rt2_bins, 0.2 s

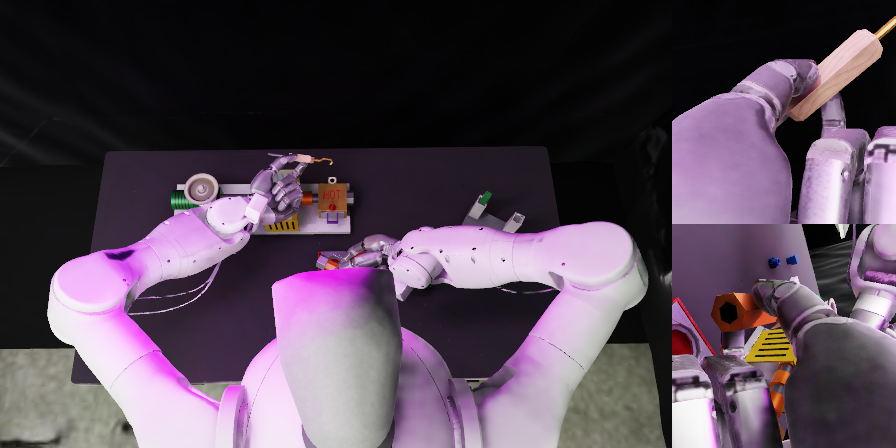R 329 3 144, -33 85 -40, -46 23 86, 17, tips -47 -81 198, -45 -106 197, -28 -77 98, -6 -78 91, 12 -85 82. L 559 83 239, 64 -58 50, -1 -66 -75, 10, tips -42 88 191, -44 109 194, -26 79 99, -6 81 93, 13 86 83. Camera 22 17 1262, 35 -1 -94, -3 -100 0

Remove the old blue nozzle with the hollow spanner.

0 124 127 132 129 107 157 255 128 128 128 128 128 128 128 128 128 128 128 128 128 128 128 128 128 128 128 128 128 255 128 128 128 128 128 128 128 128 128 128 128 128 128 128 128
